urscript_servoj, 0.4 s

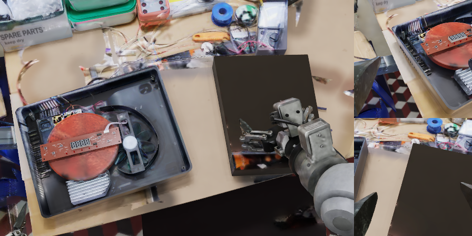R joints -75 35 13 139 67 -39 46, 413 -188 197, 75 15 -65, 25 -97 7, 88. L joints 118 -66 -63 -127 -25 9 28, 324 331 177, 86 -26 -44, -32 -95 -6, 88. Camera 106 33 1028, 36 -6 -93, -17 -99 0
servoj([-1.3085, 0.6112, 0.2278, 2.4191, 1.1741, -0.6877, 0.7990]) # right
rq_move(0) # right
servoj([2.0509, -1.1592, -1.0939, -2.2187, -0.4336, 0.1526, 0.4854]) # left
rq_move(0) # left

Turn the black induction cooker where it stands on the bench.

servoj([-0.5935, 0.4360, -0.4196, 2.4024, 1.5203, -0.7247, 1.0109]) # right
rq_move(25) # right
servoj([1.8212, -0.8312, -1.0154, -2.2597, -0.4309, 0.6085, 0.4251]) # left
rq_move(25) # left
